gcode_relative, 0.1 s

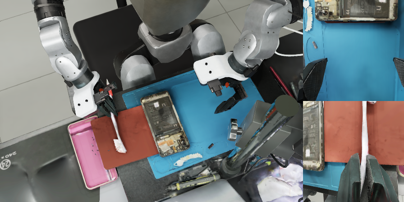R 109 -238 20, 59 27 -76, -21 -86 -47, 6. L 199 -41 87, -8 -41 -91, -98 17 1, 82. Camera 466 -331 766, -41 22 -89, 48 88 0

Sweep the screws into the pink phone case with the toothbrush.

T1 G91 G1 X-0.4 Y-3.3 Z-0.1 A0.0 B0.0 C0.0 S0.0
T2 G91 G1 X0.0 Y0.0 Z0.0 A0.0 B0.0 C0.0 S82.2
